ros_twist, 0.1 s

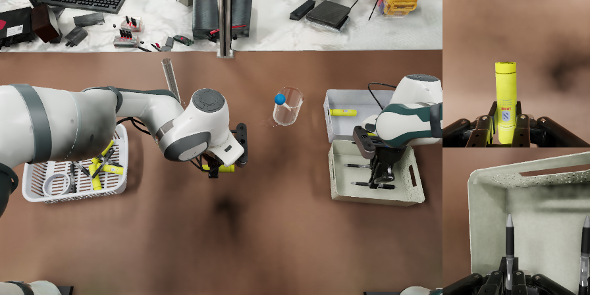R 359 -454 68, -41 3 -91, 91 -7 -41, 9. L 398 40 87, 0 0 -100, -100 -2 0, 24. Camera 8 -1 937, 48 2 -88, 2 -100 -2

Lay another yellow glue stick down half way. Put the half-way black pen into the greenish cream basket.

right_twist: {linear: {x: -0.028, y: 0.003, z: -0.077}, angular: {x: 0.00, y: -0.03, z: 0.01}}
right_gripper: {position: 0.000}
left_twist: {linear: {x: -0.003, y: -0.034, z: -0.180}, angular: {x: 0.00, y: 0.00, z: 0.00}}
left_gripper: {position: 0.000}
